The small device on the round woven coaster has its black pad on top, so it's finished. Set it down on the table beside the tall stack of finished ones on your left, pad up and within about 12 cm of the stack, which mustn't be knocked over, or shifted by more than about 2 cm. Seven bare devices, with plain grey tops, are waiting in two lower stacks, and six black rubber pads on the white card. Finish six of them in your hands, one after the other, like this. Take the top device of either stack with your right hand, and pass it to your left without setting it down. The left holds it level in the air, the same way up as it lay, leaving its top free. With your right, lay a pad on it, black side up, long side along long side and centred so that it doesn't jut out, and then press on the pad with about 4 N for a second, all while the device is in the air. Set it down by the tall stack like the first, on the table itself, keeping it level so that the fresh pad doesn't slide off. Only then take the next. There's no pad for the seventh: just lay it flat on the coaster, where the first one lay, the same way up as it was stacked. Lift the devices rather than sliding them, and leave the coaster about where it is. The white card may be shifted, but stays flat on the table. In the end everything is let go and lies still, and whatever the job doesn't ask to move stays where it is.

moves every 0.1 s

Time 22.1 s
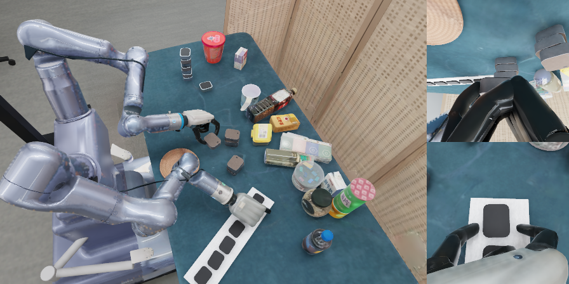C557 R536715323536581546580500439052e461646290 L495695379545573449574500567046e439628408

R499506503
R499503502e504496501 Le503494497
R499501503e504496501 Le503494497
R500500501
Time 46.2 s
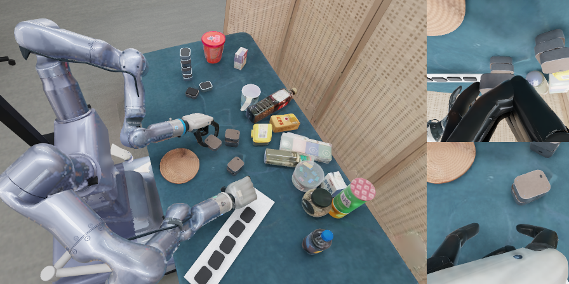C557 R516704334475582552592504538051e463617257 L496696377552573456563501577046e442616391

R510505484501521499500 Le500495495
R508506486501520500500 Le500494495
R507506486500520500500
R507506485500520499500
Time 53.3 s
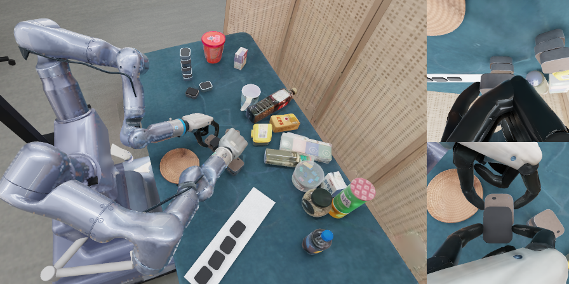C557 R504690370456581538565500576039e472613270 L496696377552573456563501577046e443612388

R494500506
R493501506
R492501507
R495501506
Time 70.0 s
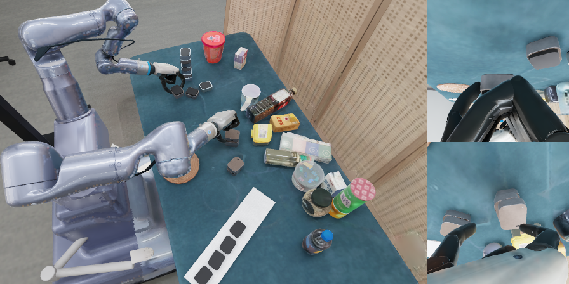C557 R512697386532595495532494595060e478607312 L456704452539573444582500557046e427614444

R502504508496496490500 L494507535500501501490
R501503506497497494500 L496506522e489498511
R501502506497497495500 L497511514e490505508
R503502505497497493500 L498517510
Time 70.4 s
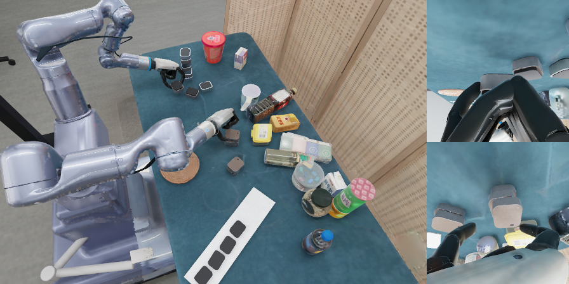C557 R513699389542591492527496596060e476609316 L455708460538573443583500556046e423614448

R500503505497497493500 L498518509
R499502503498499496500 L498511505
R500501504498499497500 L499508502
R502501504498498495500 L499510501
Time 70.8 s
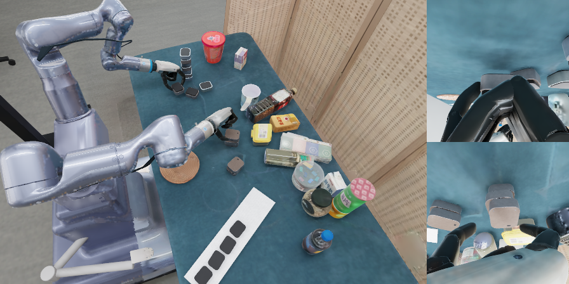C557 R514700390548587490524497597060e475611319 L455712462538573443583500556046e421618448

R501502504498498495500 L498511501
R500502504498498496500 L498509502
R501500504499499497500 L499507502
R501501503498499496500 L499507501
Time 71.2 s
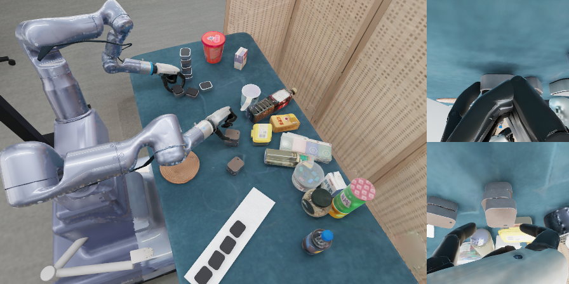C557 R514700391553584489522498597060e474612321 L455715462538573443583501556046e420621448

R501502504498498495500 L499507501
R500502504498498496500 L499507502
R500500502499499497500 L499504502
L499502502
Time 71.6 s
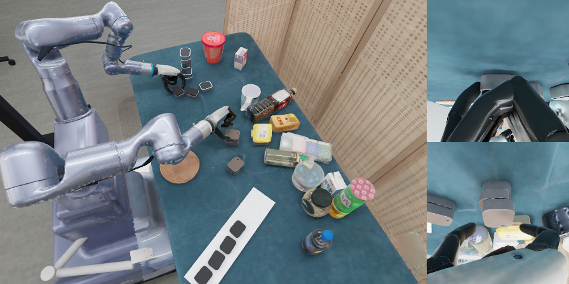C557 R515701392558581488520500598060e473614323 L455718462538573443583501556046e420622447

L499501501
L499501501
L498501501
L498501501
L499500501
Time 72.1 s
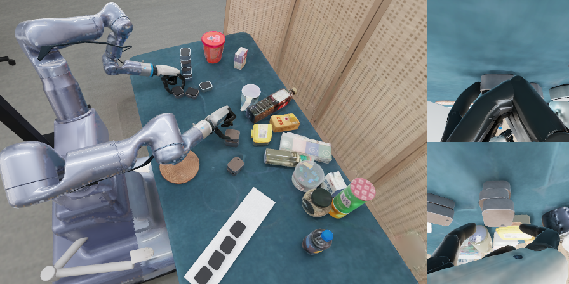C557 R515701392558581488520500598061e472614323 L455718462538573443583501556046e419623447

hold
hold
R500505501 L500500500500500500523
R500509500 L500501500500500500523
R499512500 L500493500500500500511
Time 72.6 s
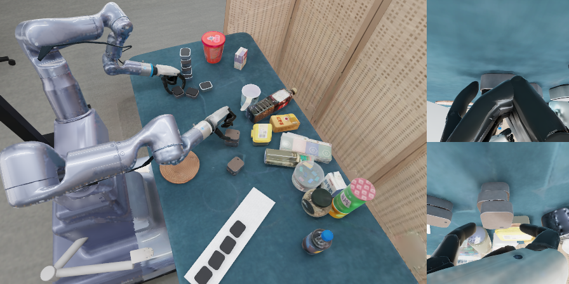C557 R515703392558580488520499598061e472616323 L454718462538573443582501557054e420622447

R499513499 L500485500500500500505
R499511499 L502476497
R499510499 L502473493
R499507500 L502477485501505500500
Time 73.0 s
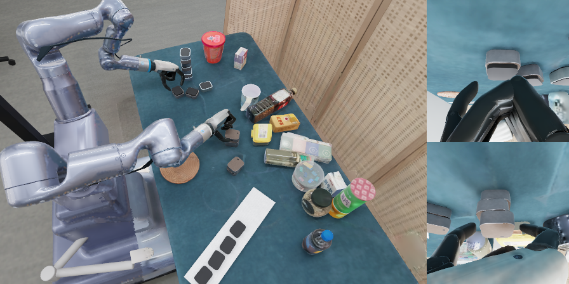C557 R515706392558580488520499598061e471619323 L454709460538573443583501556055e422615448

R499506499 L503483479501509500500
R499504499500499501461 L502489473500513500500
R500503499500500501461 L502491472500515500500
R501501499500500500483 L502494471500516500500
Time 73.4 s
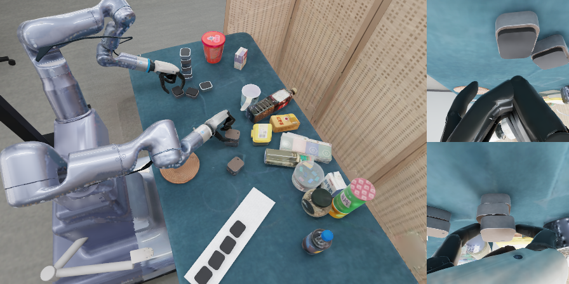C557 R515707392558581489520499598046e471620323 L455704449527573437591501541055e425612446

R501500499500500500487 L503495471500516499500e502496499
R499491499500500500486 L503496471500517500500e503495498
R499482499500500500486 L504495472500516500500
R495479496496497500490 L506495472501517500500
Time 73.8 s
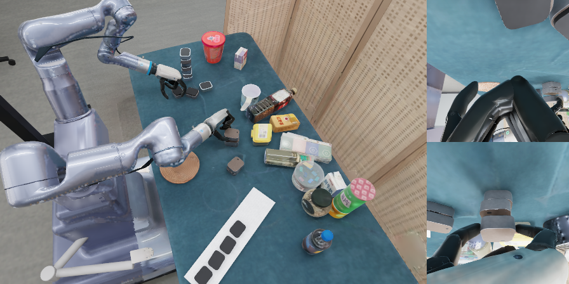C557 R514705392557581488519500598046e472617323 L456703439515573433598501522055e426611445

R490482491492493501490 L507496471501517500500
R485488488490489502490 L508496471500517500500
R485491487488487501490 L507497472500516500500
R483494486488486500490 L508497473500516500500
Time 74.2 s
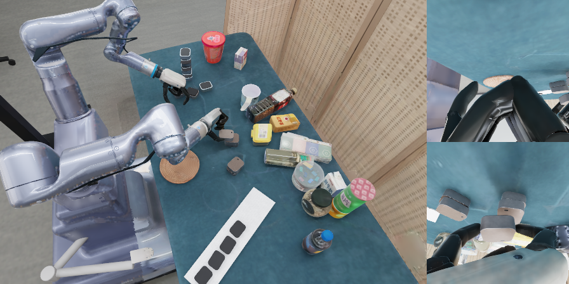C557 R507700386558580485503517599046e475603321 L460700426498573431600500496055e431609440

R481494485489485499490 L509497472501517500500
R478495483492484499490 L510496473501517500500
R477495482494483499490 L510497473500517501500e509490488
R477496480499482499490 L509497474500516501500e508490488
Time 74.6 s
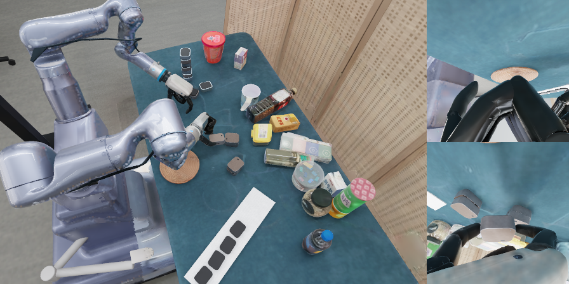C557 R497698380562578491480526594046e477596315 L464699415482573434596500474055e435606434

R476496480502482500490 L510496473501516500500
R477497481506483502490 L510496472501517500500
R479495484509484502490 L510497473500517500500
R482496483510485503490 L510498474501516500500
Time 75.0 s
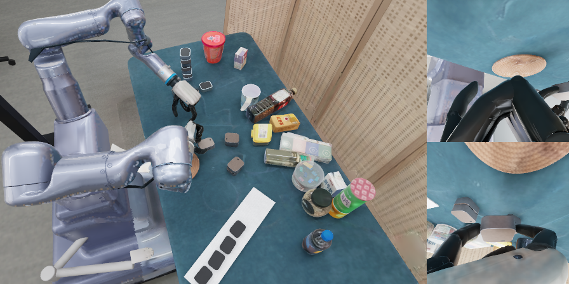C557 R488697373559580509460519590046e479597302 L468697405469573438589499455055e439603429

R481496485511486504490 L509498474501516500500
R482496486511486504490 L509497473501517500500
R479497487511487506490 L509497474501517500500
R475497487507492503490 L509497474501517500500
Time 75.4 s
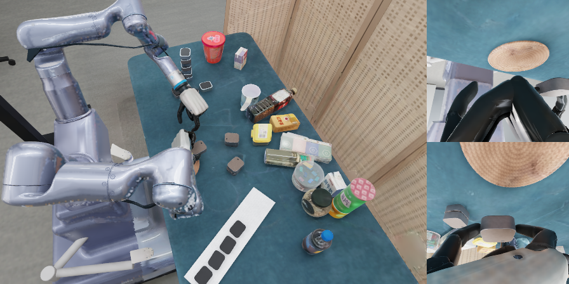C557 R480696366549581533443501582046e480603294 L473695393455573448575499434055e442603421

R470497486502497501490 L508498474501516500500
R467496492 L505498473501516500510
R471497496 L503499474501516500510
R482498499 L501500484501510500507
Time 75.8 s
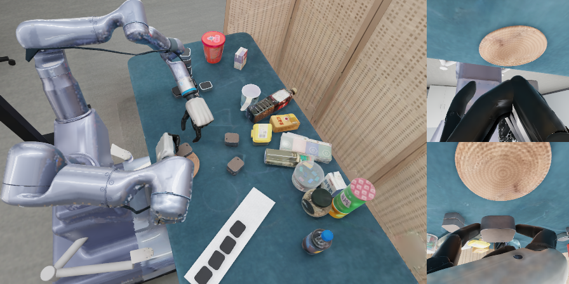C557 R468695364548580535441500581046e479604290 L475694383446573458561499421061e443604415

R486498504 L496501489501504500500e501494496
R487498508 L493501489
R484498509 L493499488
R489500506 L496499493
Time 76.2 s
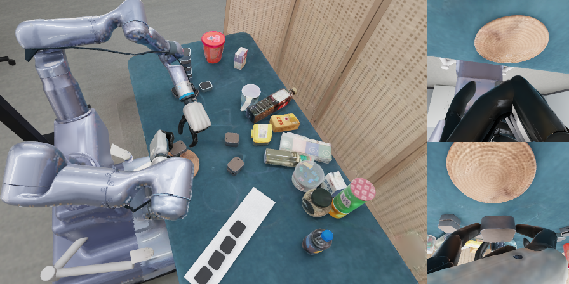C557 R463694366548581534441500581046e479604290 L472694378444573460558500419062e444602413

R494500507 L496500495
R497499508 L495501495
R497498509 L494500495
R497499508 L496500496
